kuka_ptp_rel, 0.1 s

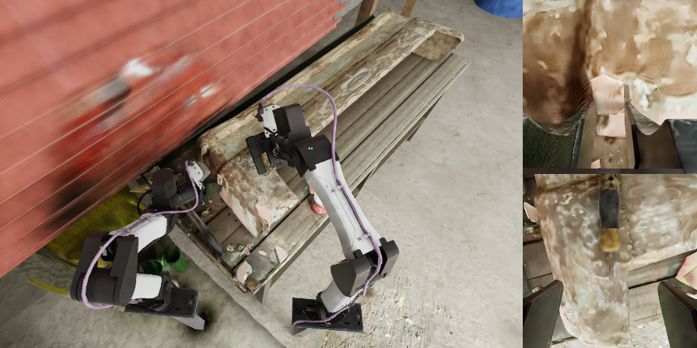R joints 29 94 106 -57 -4 -4, 357 -43 306, 59 40 -70, 57 -82 0, 86. L joints -2 78 27 36 44 13, 350 126 149, 67 -72 -19, -73 -68 -4, 26. Camera -126 -36 965, 54 2 -84, 7 -100 3

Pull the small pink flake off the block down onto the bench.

R: GRIP(86.7)
L: PTP_REL {A1 -0.71, A2 -0.90, A3 0.43, A4 -4.76, A5 -2.54, A6 1.36}
L: GRIP(0.0)
